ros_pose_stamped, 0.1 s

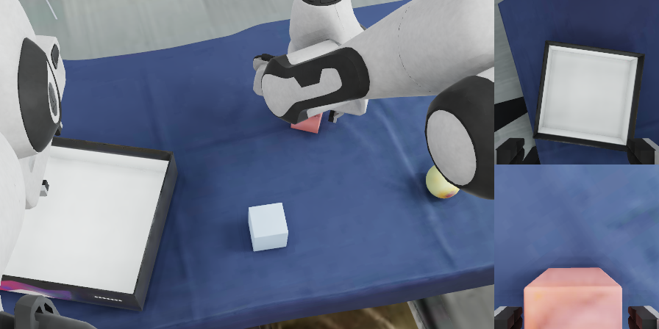R 668 -178 34, -1 -1 -100, -53 -85 1, 78. L 537 248 271, -1 0 -100, 95 -31 -1, 78. Camera 57 123 939, 50 -15 -85, -29 -96 0
right_pose: {position: {x: 0.6683, y: -0.1776, z: 0.0335}, orientation: {x: 0.962, y: -0.274, z: -0.005, w: 0.006}}
right_gripper: {position: 0.0780}
left_pose: {position: {x: 0.5366, y: 0.2476, z: 0.2707}, orientation: {x: -0.809, y: -0.588, z: 0.001, w: 0.003}}
left_gripper: {position: 0.0780}

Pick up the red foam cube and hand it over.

right_pose: {position: {x: 0.6732, y: -0.1778, z: 0.0300}, orientation: {x: 0.962, y: -0.273, z: -0.003, w: 0.001}}
